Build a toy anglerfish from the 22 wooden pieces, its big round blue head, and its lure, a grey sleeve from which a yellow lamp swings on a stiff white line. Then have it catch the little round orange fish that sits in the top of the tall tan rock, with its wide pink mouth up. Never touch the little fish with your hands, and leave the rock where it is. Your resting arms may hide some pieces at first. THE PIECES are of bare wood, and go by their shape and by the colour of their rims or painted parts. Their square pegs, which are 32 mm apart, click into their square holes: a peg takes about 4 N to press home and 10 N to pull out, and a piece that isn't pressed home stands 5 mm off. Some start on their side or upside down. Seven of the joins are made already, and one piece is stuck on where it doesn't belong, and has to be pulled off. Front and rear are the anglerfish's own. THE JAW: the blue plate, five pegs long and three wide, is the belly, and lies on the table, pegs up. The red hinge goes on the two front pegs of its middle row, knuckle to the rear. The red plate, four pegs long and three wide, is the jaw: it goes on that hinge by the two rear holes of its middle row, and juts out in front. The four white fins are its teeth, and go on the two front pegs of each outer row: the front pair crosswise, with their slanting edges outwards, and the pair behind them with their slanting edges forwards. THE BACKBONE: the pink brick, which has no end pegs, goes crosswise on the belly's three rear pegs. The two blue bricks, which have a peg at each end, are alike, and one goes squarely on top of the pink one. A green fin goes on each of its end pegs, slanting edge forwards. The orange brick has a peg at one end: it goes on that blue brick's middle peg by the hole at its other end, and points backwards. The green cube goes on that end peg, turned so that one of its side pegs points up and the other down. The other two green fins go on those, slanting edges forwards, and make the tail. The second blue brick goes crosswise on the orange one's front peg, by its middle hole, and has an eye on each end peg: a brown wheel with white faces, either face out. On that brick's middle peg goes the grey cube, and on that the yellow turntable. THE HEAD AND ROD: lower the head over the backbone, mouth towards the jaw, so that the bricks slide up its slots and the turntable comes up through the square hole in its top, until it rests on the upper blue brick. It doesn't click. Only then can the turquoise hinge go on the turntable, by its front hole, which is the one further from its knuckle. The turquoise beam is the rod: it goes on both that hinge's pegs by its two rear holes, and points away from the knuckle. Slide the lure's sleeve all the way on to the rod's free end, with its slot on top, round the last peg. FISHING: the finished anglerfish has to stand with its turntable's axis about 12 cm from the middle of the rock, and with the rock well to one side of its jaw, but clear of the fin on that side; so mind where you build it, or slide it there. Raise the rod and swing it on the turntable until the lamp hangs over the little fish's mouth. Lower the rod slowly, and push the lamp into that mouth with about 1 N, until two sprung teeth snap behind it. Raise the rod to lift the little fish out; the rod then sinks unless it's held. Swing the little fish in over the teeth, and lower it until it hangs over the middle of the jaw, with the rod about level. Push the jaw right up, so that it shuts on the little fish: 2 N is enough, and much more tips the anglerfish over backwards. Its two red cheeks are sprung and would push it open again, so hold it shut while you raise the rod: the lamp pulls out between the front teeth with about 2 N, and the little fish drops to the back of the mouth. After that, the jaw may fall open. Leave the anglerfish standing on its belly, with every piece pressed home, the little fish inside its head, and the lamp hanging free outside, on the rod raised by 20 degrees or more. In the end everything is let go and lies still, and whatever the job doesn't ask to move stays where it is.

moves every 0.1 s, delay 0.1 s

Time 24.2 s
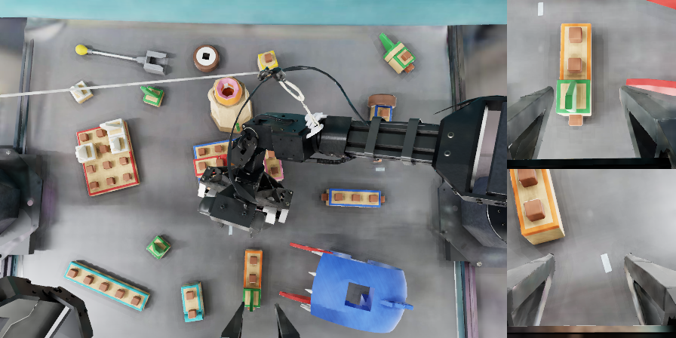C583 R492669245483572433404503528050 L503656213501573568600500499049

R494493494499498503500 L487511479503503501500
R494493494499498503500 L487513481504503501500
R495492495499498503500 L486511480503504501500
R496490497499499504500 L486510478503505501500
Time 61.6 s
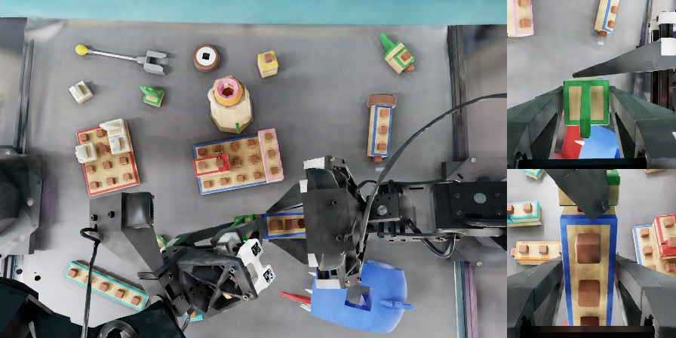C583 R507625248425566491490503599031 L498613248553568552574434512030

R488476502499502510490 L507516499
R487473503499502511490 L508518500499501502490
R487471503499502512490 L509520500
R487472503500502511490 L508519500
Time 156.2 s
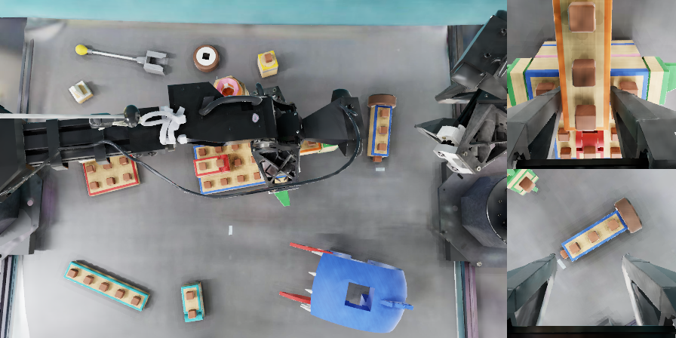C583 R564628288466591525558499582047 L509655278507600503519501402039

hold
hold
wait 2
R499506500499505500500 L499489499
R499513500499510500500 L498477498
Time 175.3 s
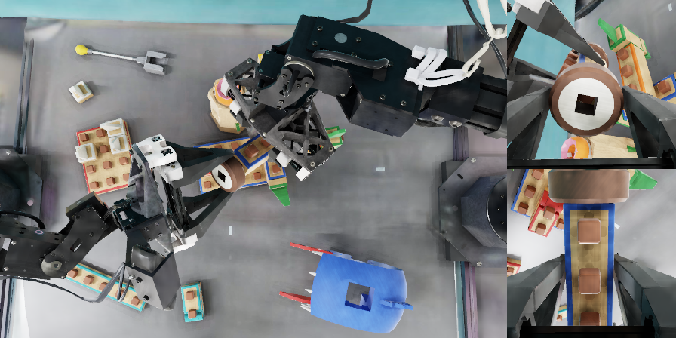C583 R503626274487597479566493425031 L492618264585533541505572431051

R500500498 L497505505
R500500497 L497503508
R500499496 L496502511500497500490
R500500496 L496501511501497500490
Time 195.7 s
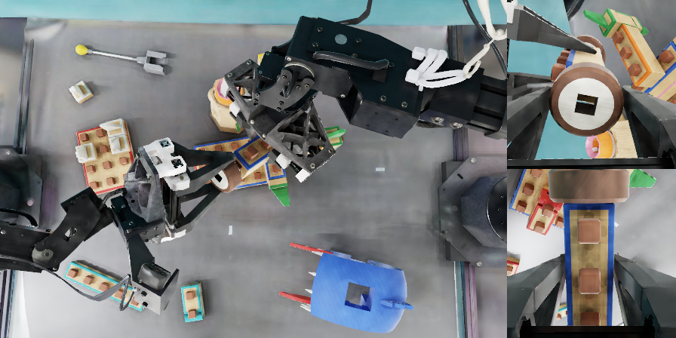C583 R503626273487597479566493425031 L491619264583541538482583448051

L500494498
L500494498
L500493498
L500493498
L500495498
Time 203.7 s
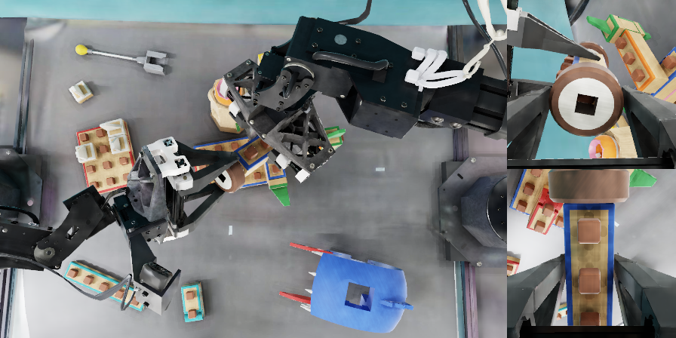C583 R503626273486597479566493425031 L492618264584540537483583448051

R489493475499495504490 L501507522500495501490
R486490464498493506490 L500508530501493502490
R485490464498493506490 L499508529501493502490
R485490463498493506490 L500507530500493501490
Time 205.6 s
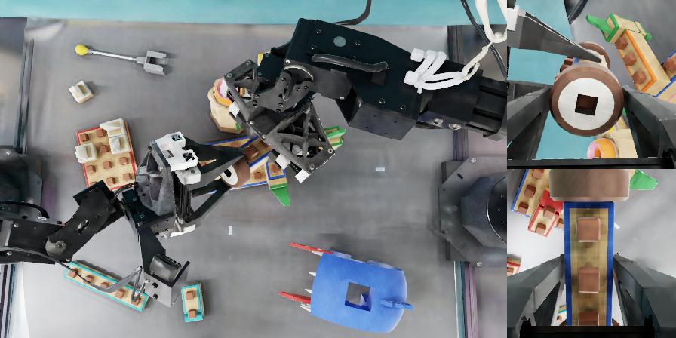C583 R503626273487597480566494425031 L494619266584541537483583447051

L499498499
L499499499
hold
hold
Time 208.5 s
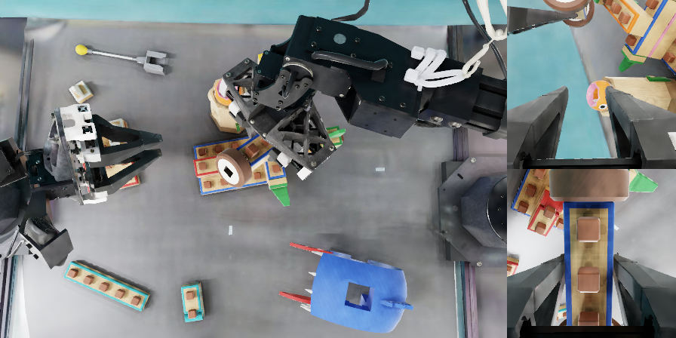C583 R503626274487597481569495428031 L466620274590536524477586455027

R502504497504493498490 L477509517502499503500
R502504497504491498490 L474509518502498505500
R502505497504489498490 L470508523502497504500
R500504497503493499490 L479508517501497506500
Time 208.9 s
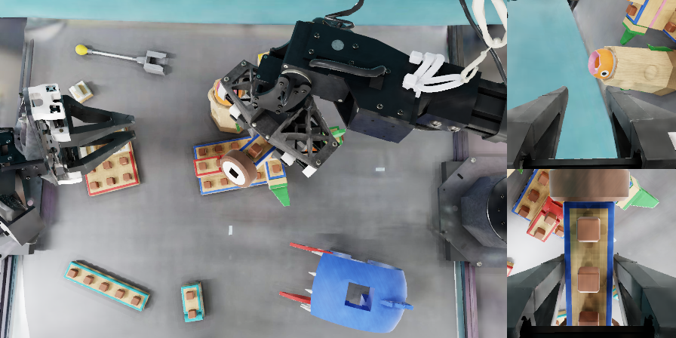C583 R504627275490598485575497434031 L456621280590536525477587457027

R499504497502496499490 L488508509501498506500
R500505497503494498490 L484510511503497508500
R501506498504491498490 L475510519504495509500
R501507498504490498490 L468510527504492510500
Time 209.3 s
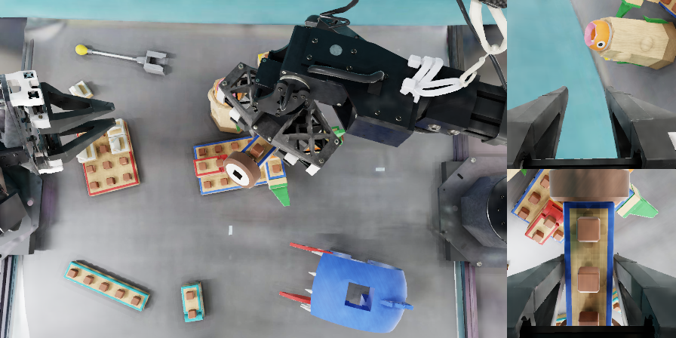C583 R505627276491599488579499439031 L449622285587540530474587458027

R501507497503492498490 L477510520502494508500
R502508497504491498490 L478513518500493510500
R502509498505489497490 L476517519499493514500
R502508498505490497490 L476517520498492513500
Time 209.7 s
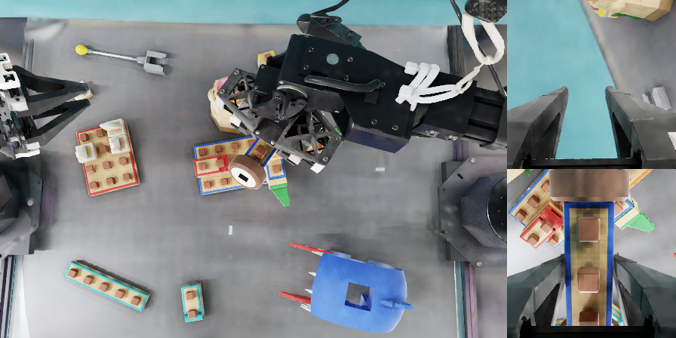C583 R505629276494599492585501447031 L439624291580547538469586459027

R502508498506488497490 L478520520496492516500
R503509499507486497490 L480522518495493518500
R503510500508485497490 L482526517493494521500
R503509500508484497490 L484527516492495521500
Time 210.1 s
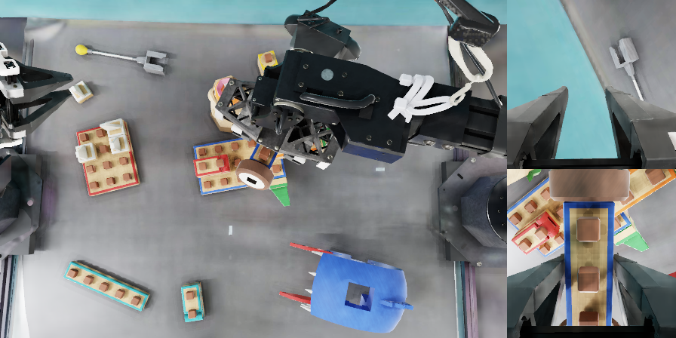C583 R506631277496600498591503460031 L430631297565563543457577453027

R503508500508484498490 L488527513491497522500
R503507500508484498490 L490527512491498522500
R503506500509485498490 L492527511491499522500
R503504500509485498490 L492527510491500522500
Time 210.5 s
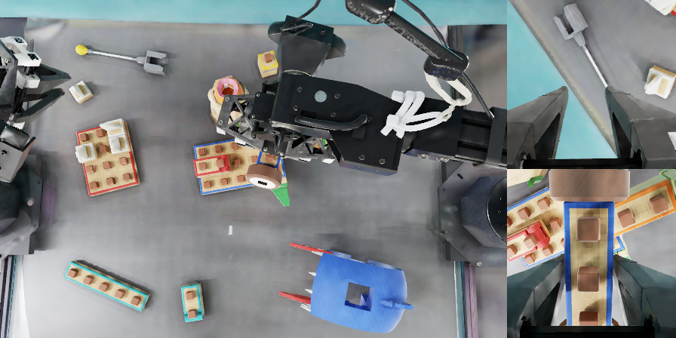C583 R507634278499600506597503475031 L424639301546580539443560445027

R502504499509484499490 L493526508491500522500
R501504499509484499490 L494526508492501522500
R500504498509484499490 L495525507493502522500
R500504498509484499490 L495525506493502522500
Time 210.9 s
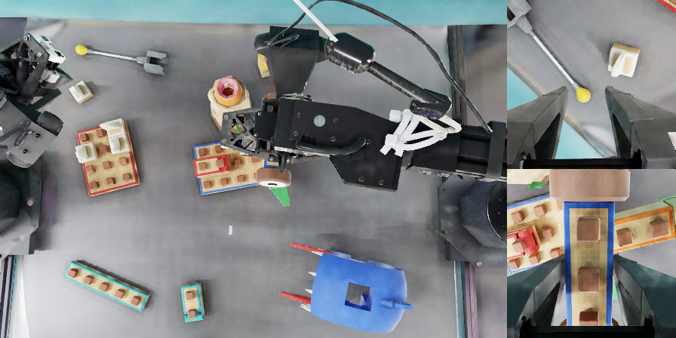C583 R508637279499599516600502495031 L419649304519593530429534438027

R500501498506489500490 L499516504495502514500
R500501498505490500490 L500515503496503513500
R500501499506490500490 L500515504496503514500
R499501498506490500490 L501515503497503514500
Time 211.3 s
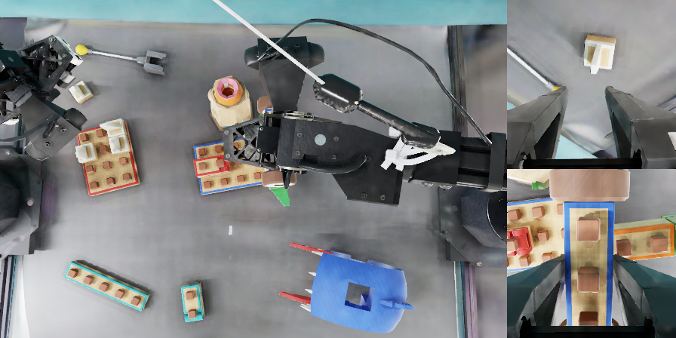C583 R509639279498597523600500508031 L416655305501597524423516438027

R499500497504493500490 L502511502498502509500
R499500497503495500490 L503509501498502506500
R500501498502496500490 L503509501498502504500
R499502497502496500490 L503510501498502504500
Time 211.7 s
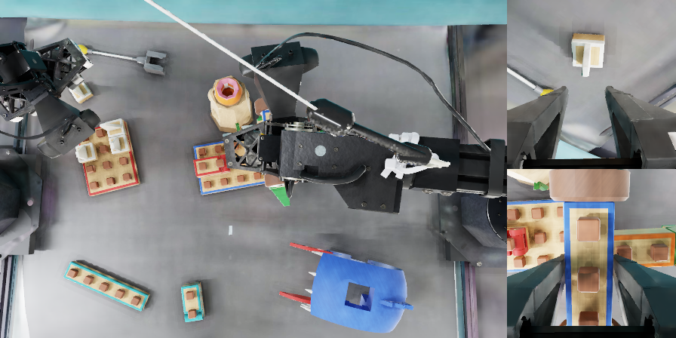C583 R509640279497596526599499515031 L415658306491597522421506439027

R499503498502497500490 L503510502498502504500
R499504497502497500490 L503511501498502504500
R499504497501497500490 L504510501499502503500
R500503497 L505507501
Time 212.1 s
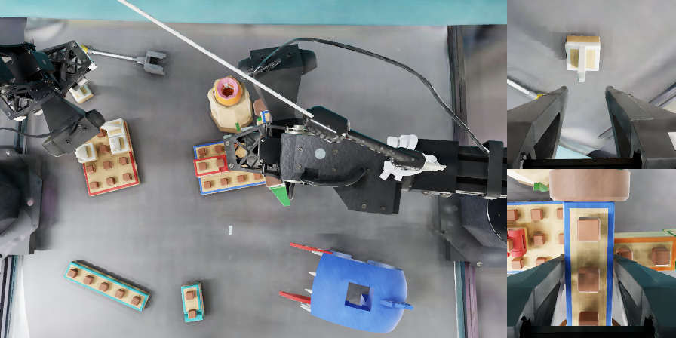C583 R509641279496596527599499516031 L415661307487597521421502439027

R500501497 L505504500
R500501497 L504503499
R499500497 L504503499
R499500497 L504503499
R499500498 L504503499
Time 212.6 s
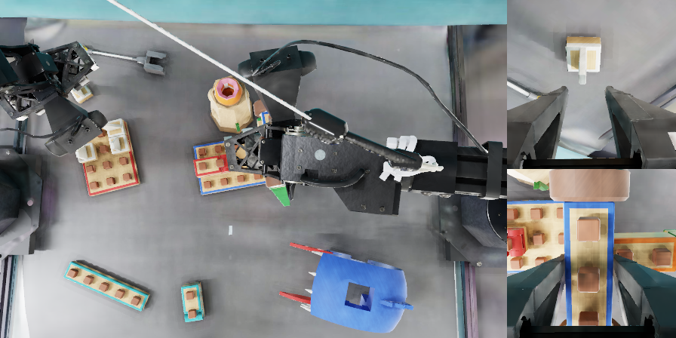C583 R509642279496596527598499517031 L415662307485597521420501440027

L504502499
L503501499
hold
hold
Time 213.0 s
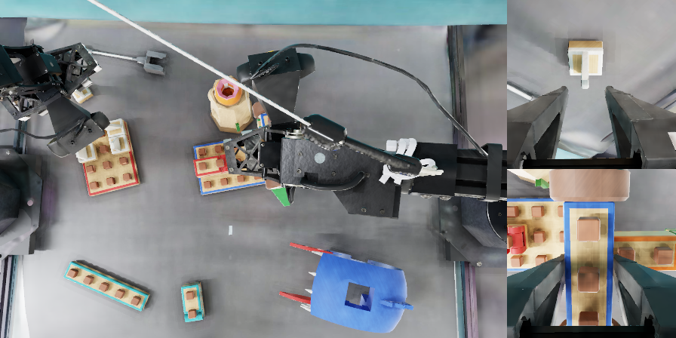C583 R508642279496596527598499518031 L416662307485597521420501441027

hold
R500501500
R500503500
R500504500
R500506500
R500505500
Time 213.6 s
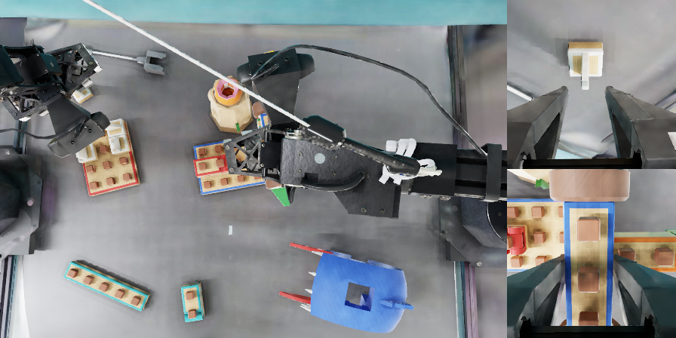C583 R508642279495596528598499519031 L416662307485597521420501440027

R500504500
R500503500
R500503500
R501502500
R501502500
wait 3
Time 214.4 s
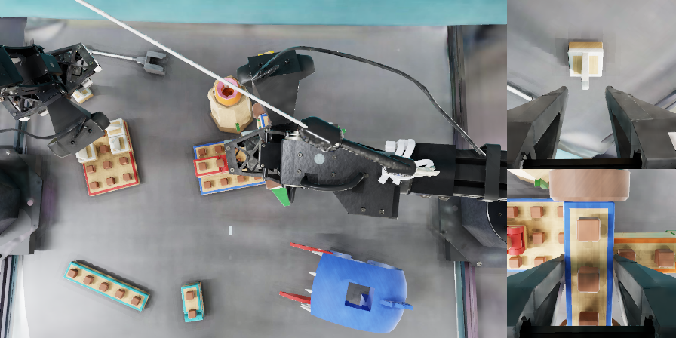C583 R509643279496596528598499519031 L416662307485597521420501440027

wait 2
R499501500
R499503500
R499503500
R499503500
R500502500
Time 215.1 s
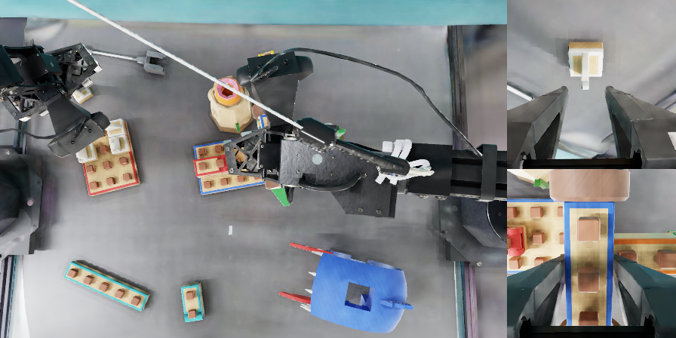C583 R508644279496596527598499519031 L416662307485597521420501440027

R500502500
R500502500
R500502500
R500503500
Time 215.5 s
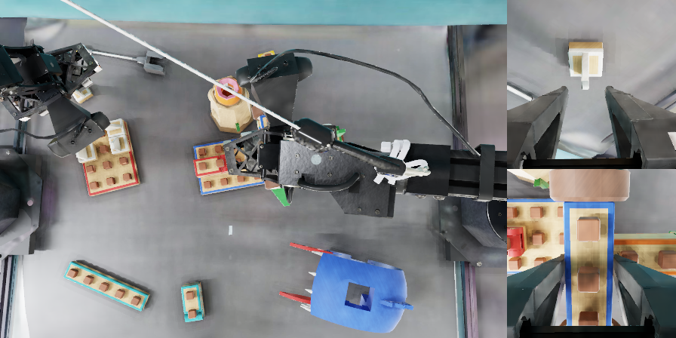C583 R508644279496596527598499519031 L416662307485597521420501440027

R500503500
R500503500
hold
hold
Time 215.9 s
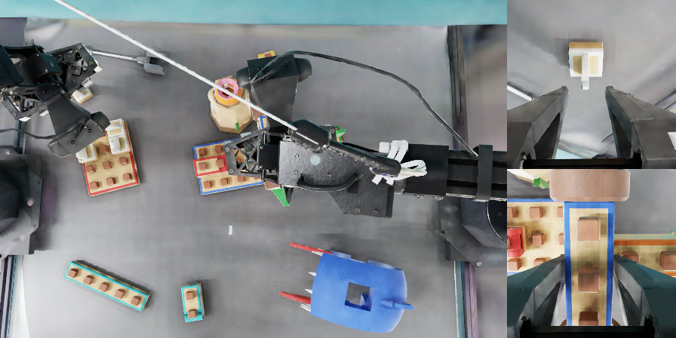C583 R508645279496596527598499519031 L416662307485597521420501440027

hold
R501504500
R502508499500500499490
R504511499500500498490
R505515499499500496490
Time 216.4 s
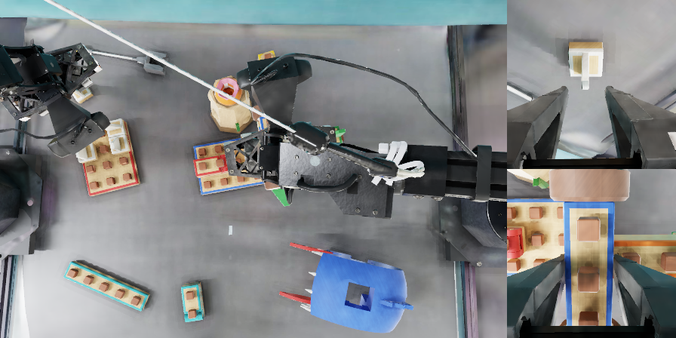C583 R508646279495596528598499519031 L416662307485597521420501440027

R505513498499500496490
R505512498499500496490
R506514498499501496490
R505513498499501496490
R505513498499500496490
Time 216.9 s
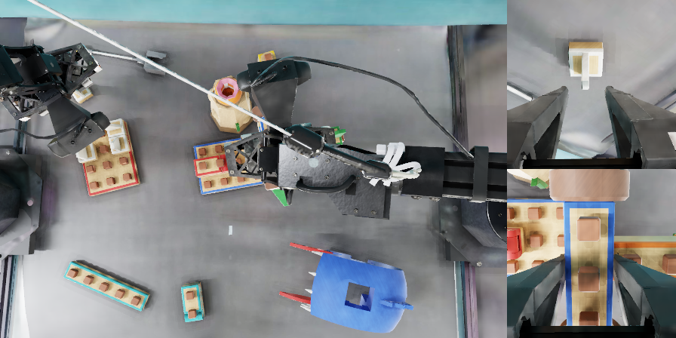C583 R508647279496596528598499519031 L416662307485597521420501440027

R502505499499500499490
R499497500500500501490
R499498500
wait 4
R500500500500500500517 L500502501
R500500500500500500517 L499504502500502500500
R500500500500500500515 L499506502
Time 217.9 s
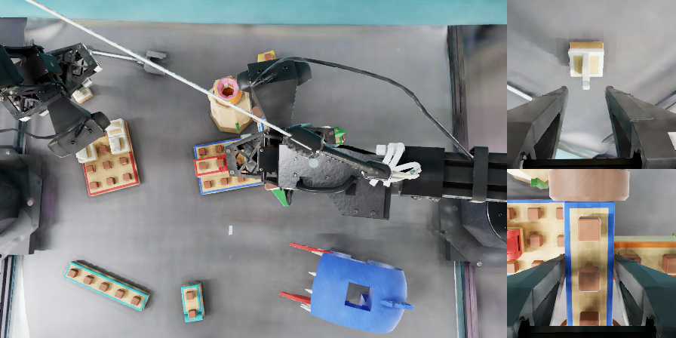C583 R508647279496596528598499519039 L416662307486597521419501441027

L498507501
L496509501
L495509501
L494510500
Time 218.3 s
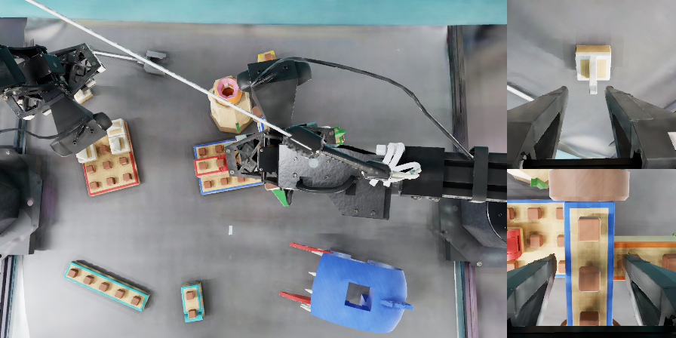C583 R508647279496596528598499519047 L417664308487597522418502442027

L494510500
L494513501
L494515502
L494512501
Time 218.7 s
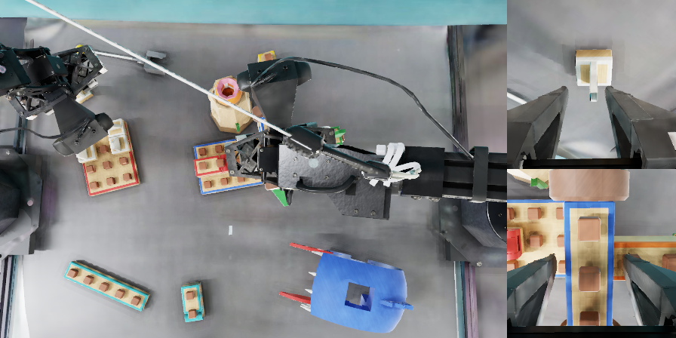C583 R508647279496596528598499519047 L417667309487597522418502443027

L494511501
L494511501
L494512501
L494511500
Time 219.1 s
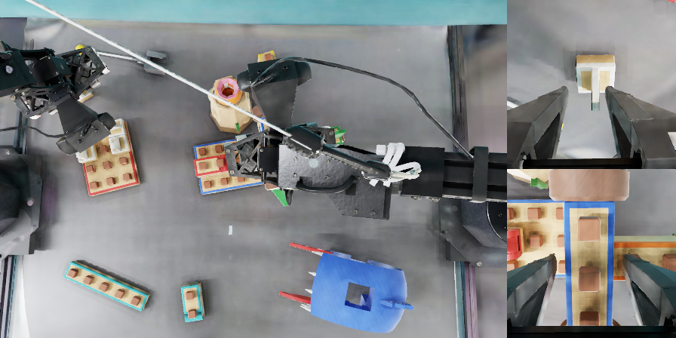C583 R508647279496596528598499519047 L416669310487597522418502443027

L494511500
L493511500
L494509500
L494507499
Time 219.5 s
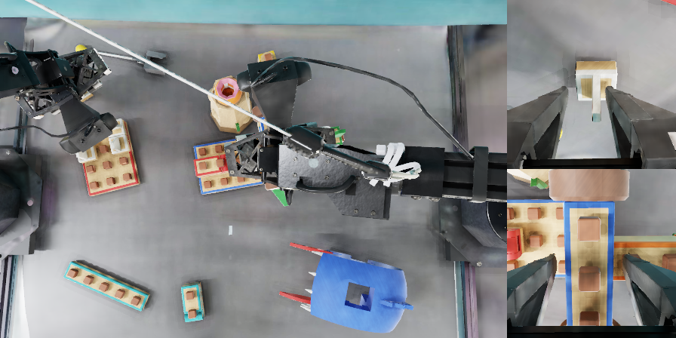C583 R508647279496596528598499519047 L416672310487597522418502443027

L494505498
L495504498
L495503498
L495503498
L495502499
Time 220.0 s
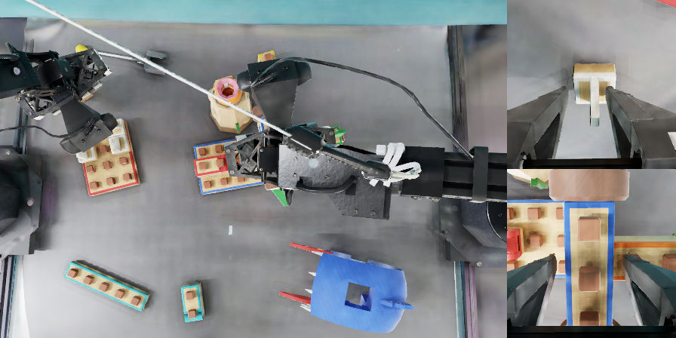C583 R508647279496596528598499519047 L415673310487597522418502443027

L497502499
hold
hold
L500500500500500500474
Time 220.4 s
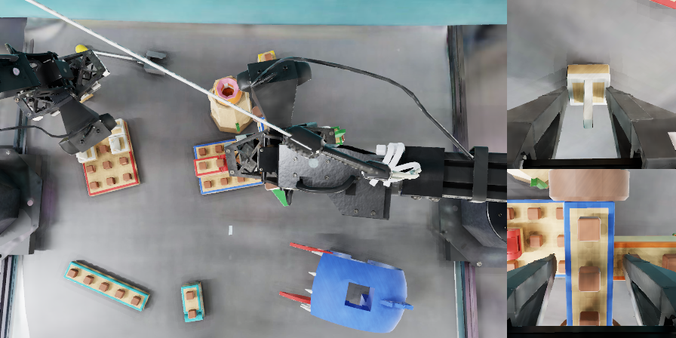C583 R508647279496596528598499519047 L414674310486597521419501442027

L500500500500500500474
L500500500500500500487
hold
hold
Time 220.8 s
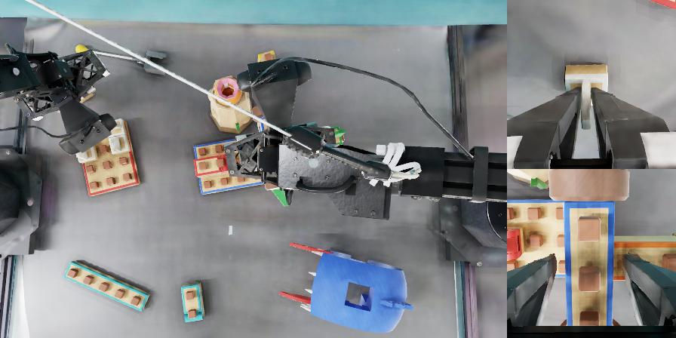C583 R508647279496596528598499519047 L414674310486597521419501442005

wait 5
R501489497 L500492500
R501477493 L500485500
R498466486500495501500 L501481500501497499496
R494458480500490502500 L504479502502494498496
R493463481500490502500 L505482502501494498496
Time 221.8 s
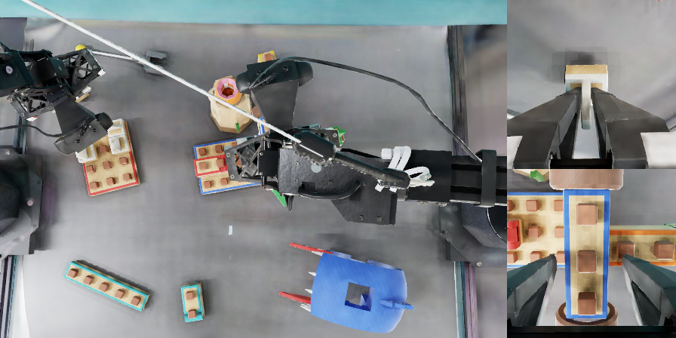C583 R509642276497596528598497521047 L413671309484597520420499440005

R490468476500489503500 L506484501501492498496
R486471472500486503500 L506485499501490498496
R485473470500485502500 L507486499501491498496
R483473469500484502500 L508486498501491498496
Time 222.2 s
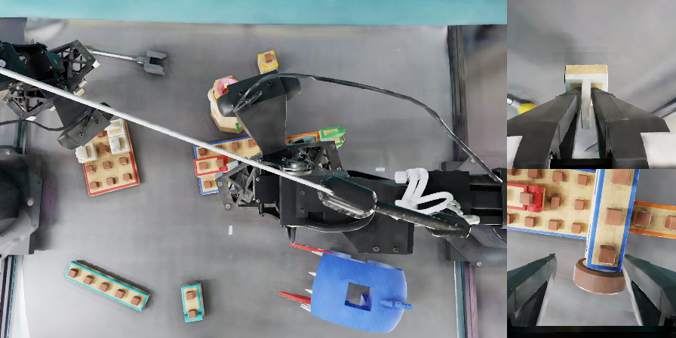C583 R506633268493596527594497535047 L413667308482597518428499431005

R482474468500483502500 L507486496501490498496
R482479471500485501500 L508487496501490498496
R482479489499483501500 L508488493501489498496
R482477508500480500500 L509489491501487498496
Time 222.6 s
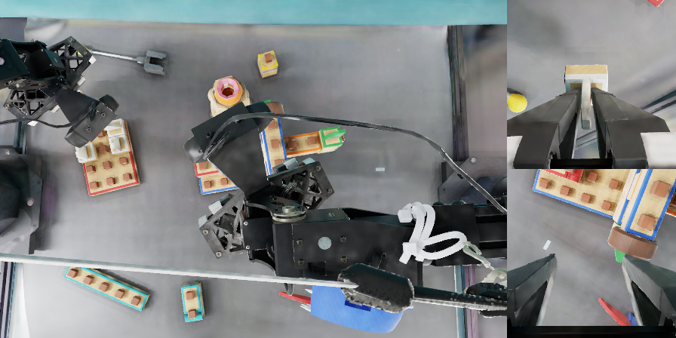C583 R500626258487596525585498553047 L413664306479597515438499421005

R488483529500481501500 L509489491501488498496
R494490542500484501500 L509490490501489499496
R498494544500487502500 L509491492501491498496
R501494543500487502500 L509492492501491498496
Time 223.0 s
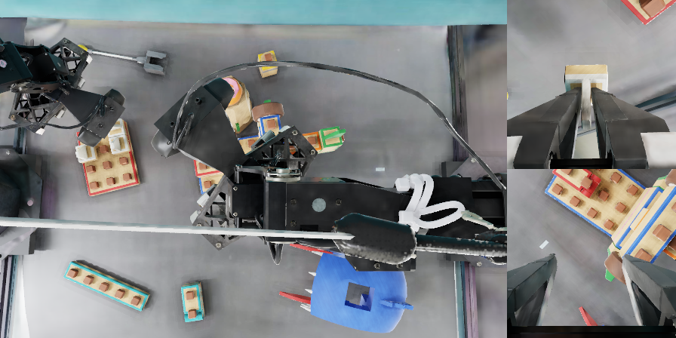C583 R496622265483596520569497572047 L414662303476597512452499412005

R503494542500486502500 L508492492501490498496
R504492539500487502500 L509492493501491498496
R505495540499487502500 L509492492501491498496
R505497541499486502500 L509492492501490498496
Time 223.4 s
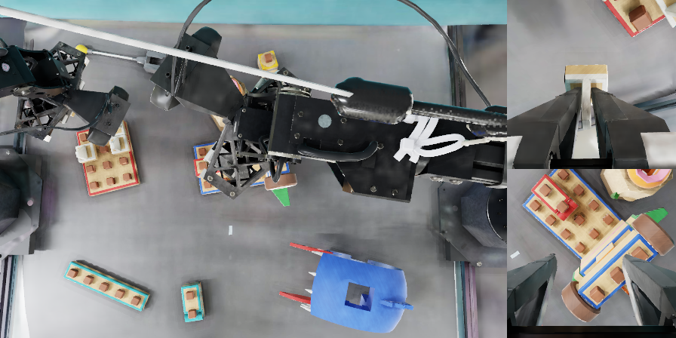C583 R497623279480596517554497584047 L415662299475596508464499407005

R505498538500487502500 L509493492501491498496
R506504538500487502500 L508493492501491497496
R508511537500485502500 L508493491501490497496
R507513534499487501500 L508492492501491498496
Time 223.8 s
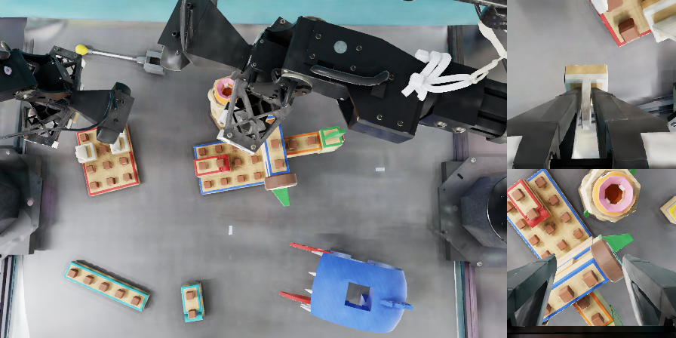C583 R498624292476596512537497593047 L415661296474596505477499403005

R509518534499487501500 L508493491501491498496
R510522532499486501500 L509492492501490498496
R510523528499487501500 L509492492501491498496
R511524529499487501500 L509492492501491498496
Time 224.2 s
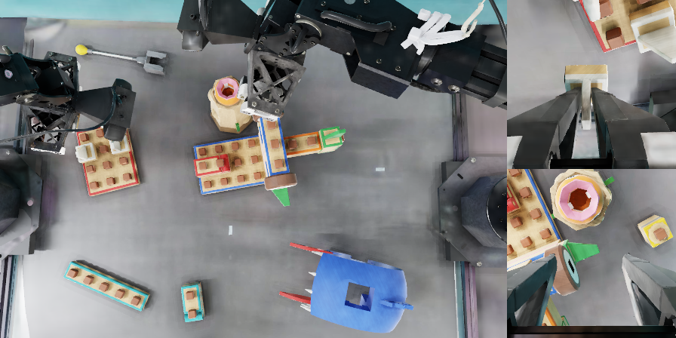C583 R501630303474596507519498598047 L416660293473596502491499400005

R512526529499486500500 L509492491501490497496
R511524527499488500500 L508492492501491497496
R511525528499488501500 L508495492501491498496
R511527527499486501500 L508497492501490498496
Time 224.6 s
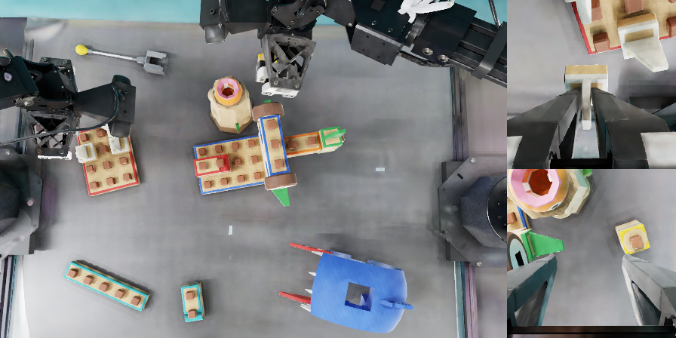C583 R505639312474597502500498600047 L417659290473596499504500400005

R511525526499487501500 L508498493500491498496
R510524525499489501500 L507501495500491498496
R508522521499490501500 L505503497500492499496
R506520517499491501500 L505503498500493499496
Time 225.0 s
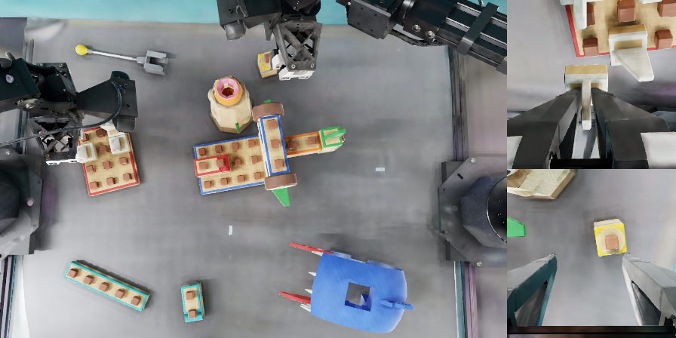C583 R508649320474597497483498598047 L418660288474597496517500401005

R505515515499493501500 L504503499500495499496
R503509511500495502500 L504502499500496499496
R500506508500497502500 L503504499
R497506506 L502505500
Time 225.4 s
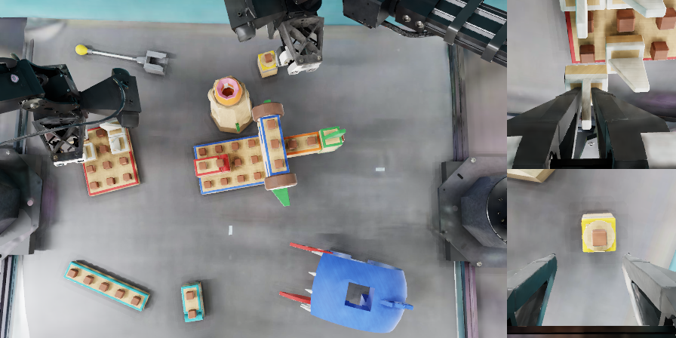C583 R509655324475597495473499596047 L419661287475597494523500403005

R497507504499499502500 L501505500500499499496
R497505504500499502500 L501504500
R498504504500499502500 L501504500500498500496
R497503504500499502500 L501505500
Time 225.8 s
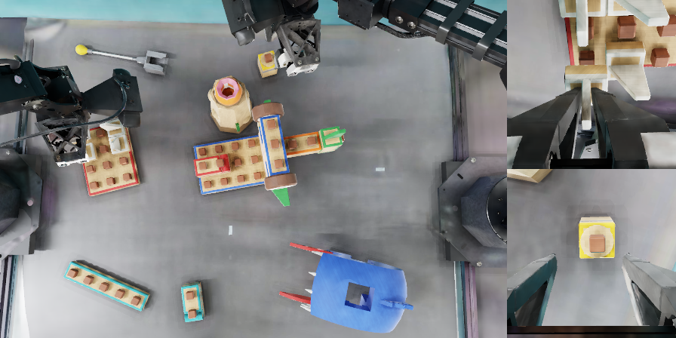C583 R509658324476597494471499596047 L419663287476597494525500403005

R498503504500498502500 L501504500
R498501503 L501502500
R499498503
R499497503
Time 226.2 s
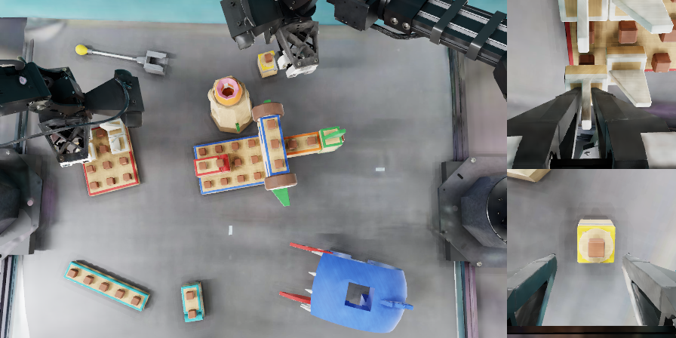C583 R509660324476597493468499595047 L419664287475597493526500403005

R499496503
R499496503
R499496503
R500497503
R500497503
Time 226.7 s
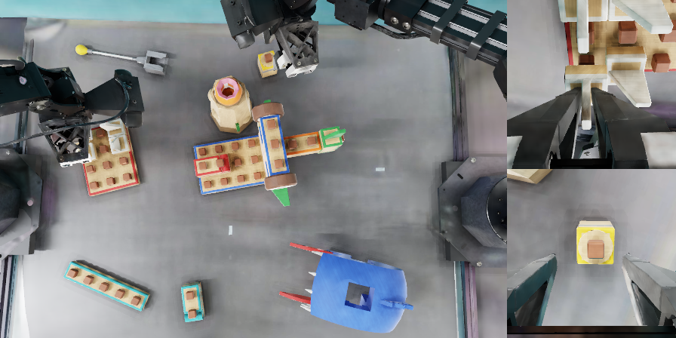C583 R508660325475597493469499595047 L419664287475597493526500403005

R500497502
R499497501
R499497501
R499498501
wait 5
L499502500
L499503500
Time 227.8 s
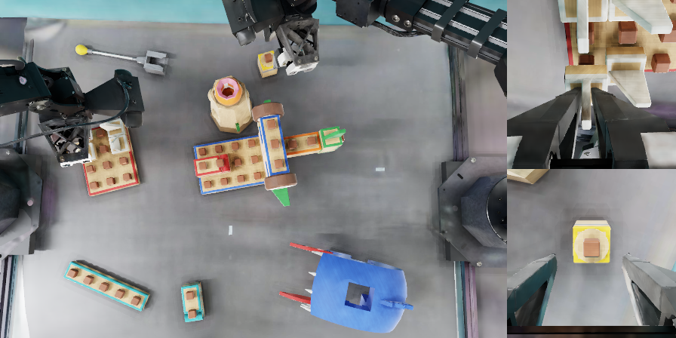C583 R508660325474596493469499595047 L419664287475597493526500403005

L498504499
L499504499
L499504500
L499505500
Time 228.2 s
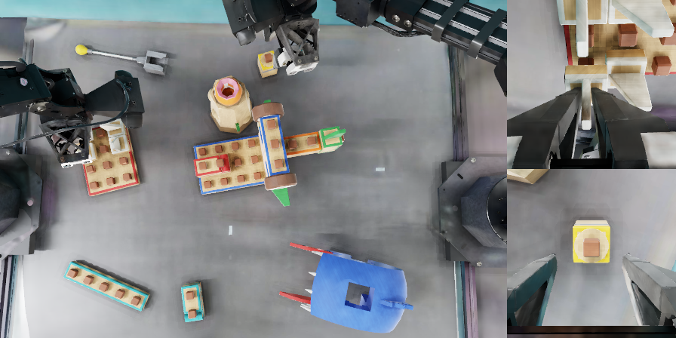C583 R508660325474596493469499595047 L419665287476597494526500403005

L499503499
L499502499
hold
hold
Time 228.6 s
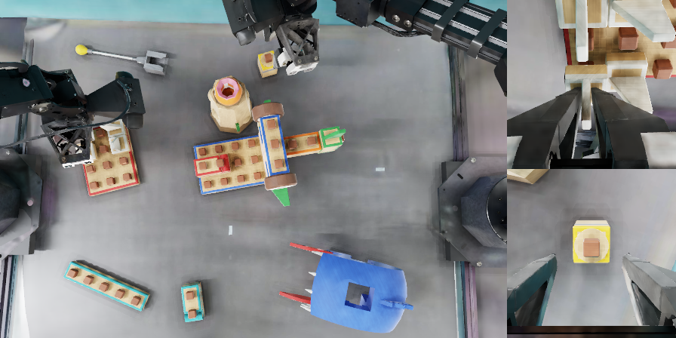C583 R508660325474596493469499595047 L419666287476597494526500403005

L499502500
L498502500
L498503499
L498503500
L498502500
L499502500
